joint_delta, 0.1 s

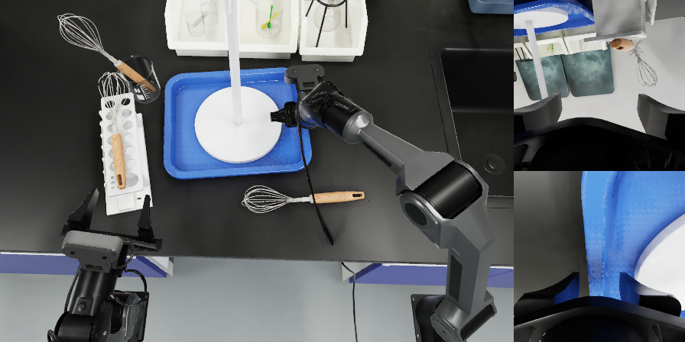R joints 36 125 -95 -16 47 39, 436 -50 39, 43 3 -90, -10 100 -1, 45. L joints -3 1 0 -3 12 9, 183 297 160, 99 -10 -4, 10 99 12, 86. Camera -39 55 807, 40 0 -92, 1 -100 1

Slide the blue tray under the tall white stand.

R492528490502475500499
